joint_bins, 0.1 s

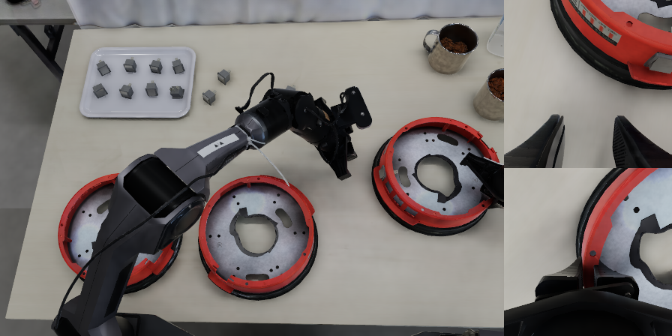R joints -16 103 -53 1 45 23, 281 -376 57, -3 0 -100, 63 77 -2, 9. L joints -41 132 -102 -30 42 52, 371 -113 77, 12 -53 -84, -96 -27 3, 34. Camera 0 1 853, 38 8 -92, 6 -100 -7

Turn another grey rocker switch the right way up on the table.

128 128 128 128 128 128 0 132 127 128 129 129 124 113
